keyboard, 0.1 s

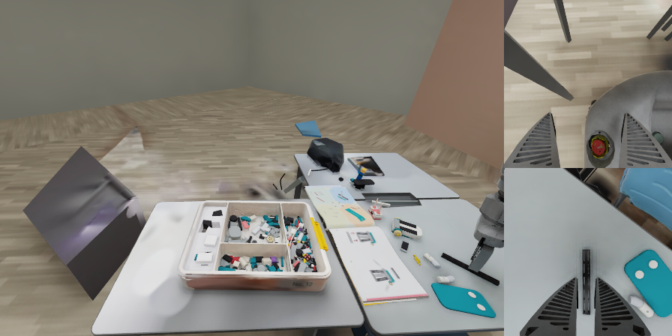R 672 550 382, 14 99 -1, -74 10 -67, 30. L -238 797 166, 1 94 35, 100 0 -2, 119. Base. Camera 590, 0 51 86, 100 0 0

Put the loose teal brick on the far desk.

R> a10 r19 w1 e2 L> x1
